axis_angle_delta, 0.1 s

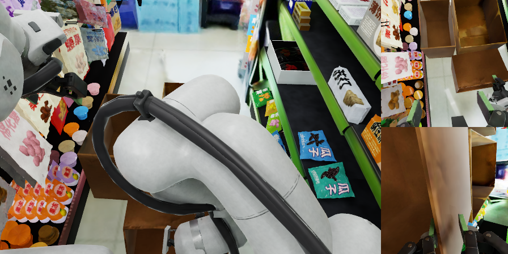R 347 -53 342, 80 3 -60, 60 1 80, 38. L 347 270 875, 48 -1 -88, 1 -100 1, 87. Camera -127 3 1286, 70 -2 -71, 0 -100 3

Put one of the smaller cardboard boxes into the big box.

right position: 1.1 0.0 0.4; rotation: 0.63 -0.46 0.63 1.3; gripper: 3.8
